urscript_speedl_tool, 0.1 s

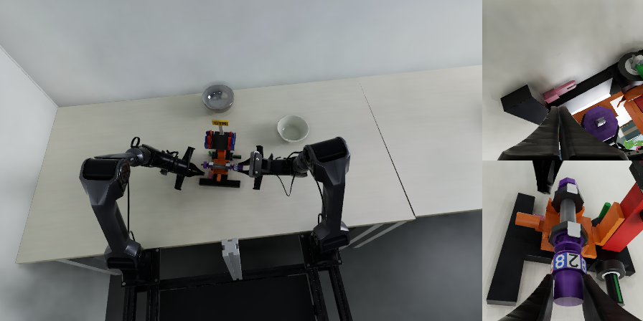R -10 941 473, -84 49 23, 9 -29 95, 22. L -173 954 460, 71 70 7, 32 -42 85, 0. Camera 998, -1 88 47, 100 1 0

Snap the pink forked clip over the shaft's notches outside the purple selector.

speedl(in_tool([0.000, 0.000, 0.000, 0.00, 0.00, 0.00]), a=5) # right
rq_move(255) # right
speedl(in_tool([-0.006, 0.005, 0.022, 0.00, 0.00, 0.00]), a=5) # left
rq_move(255) # left
